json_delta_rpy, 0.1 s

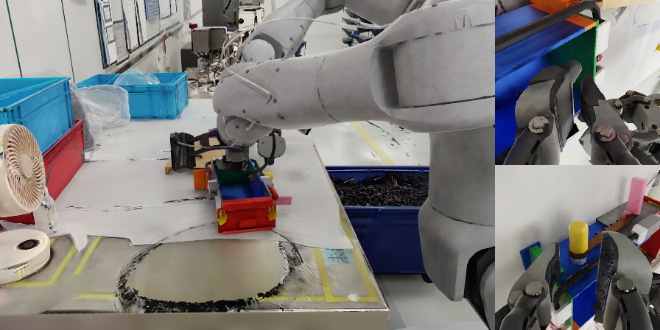R 380 -71 65, -11 69 -72, -14 70 70, 28. L 467 -29 80, 13 -74 -67, 12 -66 75, 0. Camera 447 791 400, -2 -93 -38, -100 2 0

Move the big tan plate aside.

{"right": {"position": {"x": 0.3, "y": -0.5, "z": 0.3}}}
